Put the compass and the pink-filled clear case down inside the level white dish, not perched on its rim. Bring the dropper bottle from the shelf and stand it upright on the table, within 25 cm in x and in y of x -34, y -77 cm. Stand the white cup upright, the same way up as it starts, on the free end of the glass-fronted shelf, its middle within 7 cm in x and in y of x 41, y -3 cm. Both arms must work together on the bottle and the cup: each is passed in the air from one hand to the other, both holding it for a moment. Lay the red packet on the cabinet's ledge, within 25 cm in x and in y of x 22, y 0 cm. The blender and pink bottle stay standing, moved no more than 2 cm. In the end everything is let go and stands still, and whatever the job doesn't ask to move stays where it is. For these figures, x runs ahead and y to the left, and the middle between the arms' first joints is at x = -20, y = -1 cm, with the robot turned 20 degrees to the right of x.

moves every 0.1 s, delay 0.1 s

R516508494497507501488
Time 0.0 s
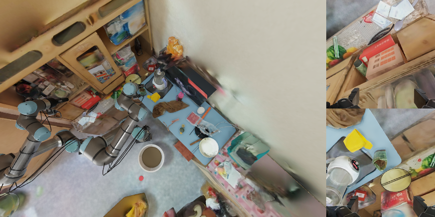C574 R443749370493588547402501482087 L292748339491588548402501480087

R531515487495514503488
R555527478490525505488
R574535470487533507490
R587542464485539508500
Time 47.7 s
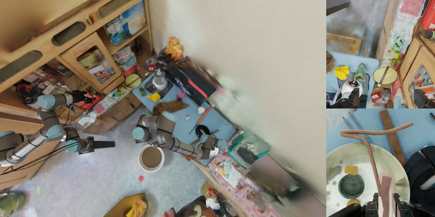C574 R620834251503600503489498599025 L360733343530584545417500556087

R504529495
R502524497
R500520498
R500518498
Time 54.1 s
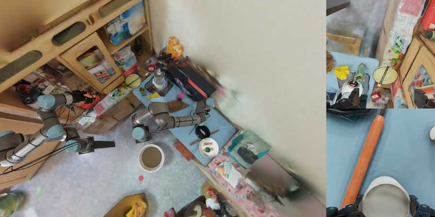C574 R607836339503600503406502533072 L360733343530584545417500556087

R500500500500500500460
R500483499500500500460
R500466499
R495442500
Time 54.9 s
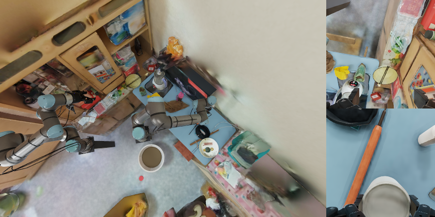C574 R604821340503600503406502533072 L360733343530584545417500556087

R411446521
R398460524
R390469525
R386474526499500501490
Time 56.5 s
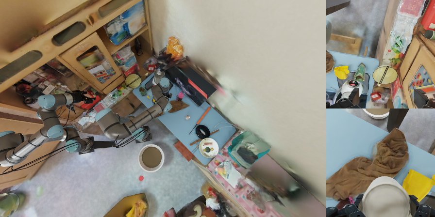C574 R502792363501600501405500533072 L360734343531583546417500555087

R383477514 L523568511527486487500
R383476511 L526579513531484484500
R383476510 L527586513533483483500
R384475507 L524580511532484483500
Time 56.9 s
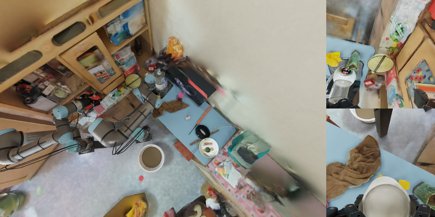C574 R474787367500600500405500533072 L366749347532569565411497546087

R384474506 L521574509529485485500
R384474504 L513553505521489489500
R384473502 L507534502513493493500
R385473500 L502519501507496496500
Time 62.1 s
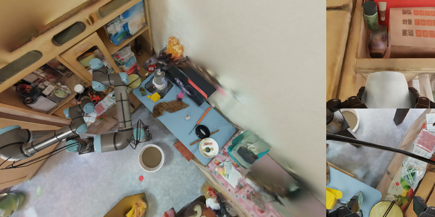C574 R397747369499600500405499533087 L313763370440543568425501434069

L455507542
L458505540
L461504538
L469508530
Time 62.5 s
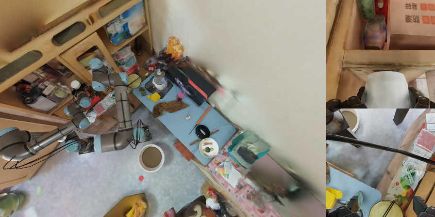C574 R397747369499600500406499533087 L302765381439543567426501432069

L477512522
L485511513
L492509507
L496506503500500500514
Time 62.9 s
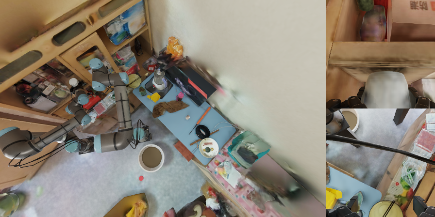C574 R397747369499600500406499533087 L296767387439542567426500432069

L498503501500500500510
L499502500500500500510
L499501499500500500510
L499501499500500500510
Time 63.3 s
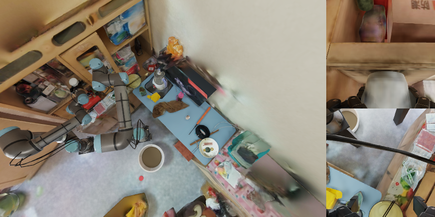C574 R397747369499600500406499533087 L295767387439542567427500432075

hold
hold
hold
hold
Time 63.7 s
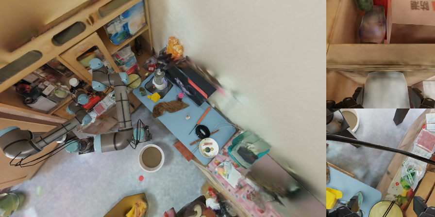C574 R397747369499600500406499533087 L295768387439542567427500432079

L508497491
L516496483
L525495474
L530494469
L535491465
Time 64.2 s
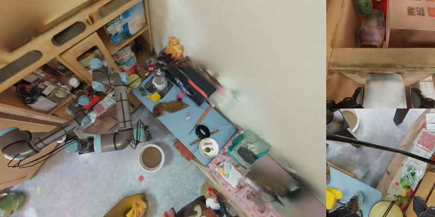C574 R397747369499600500405499533087 L298768384439542566427500432079

L537489462
L542481456
L546474451
L546470451
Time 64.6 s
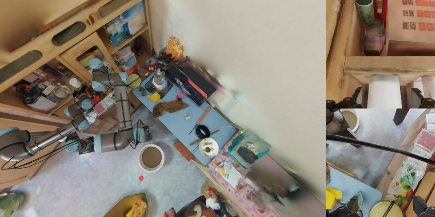C574 R397747369499600500405499533087 L307765375439542567427500432079

L544467452
L532474464
L521481476
L512489486
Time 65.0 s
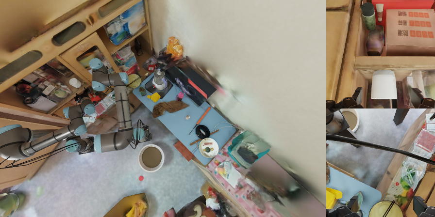C574 R397747369499600500405499533087 L317759364439542567427500432079

L506494493
L503497497
hold
L499501502
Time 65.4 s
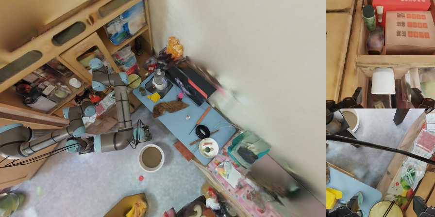C574 R397747369499600500405499533087 L319756361439542567427501432079

L498502503
L498502503
L498502502
L498503502
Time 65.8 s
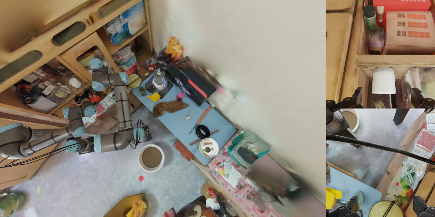C574 R397747369499600500405499533087 L319756361439542567426501432079

L499502501
hold
hold
hold
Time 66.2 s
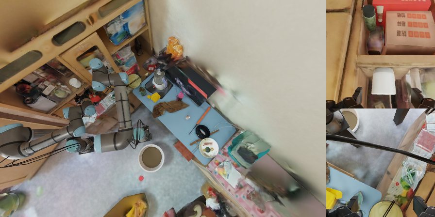C574 R397747369499600500405499533087 L319756361439542567427500432079

hold
hold
hold
hold
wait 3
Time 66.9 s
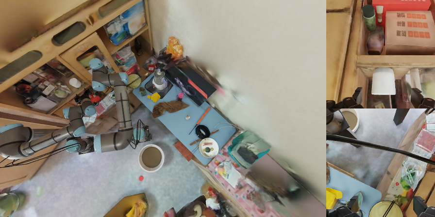C574 R397747369499600500405499533087 L319756361439542567427500432079

hold
hold
hold
hold
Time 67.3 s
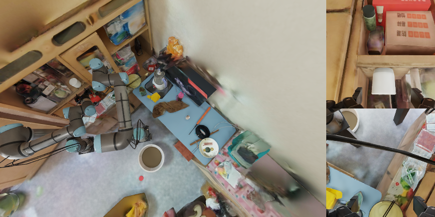C574 R397747369499600500405499533087 L319756361439542567427500432079

hold
hold
hold
hold
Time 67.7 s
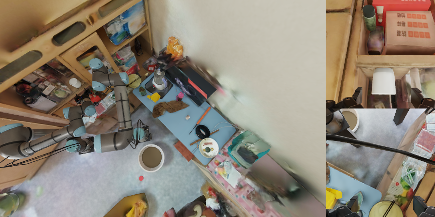C574 R397747369499600500405499533087 L319756361439542567427500432079

done
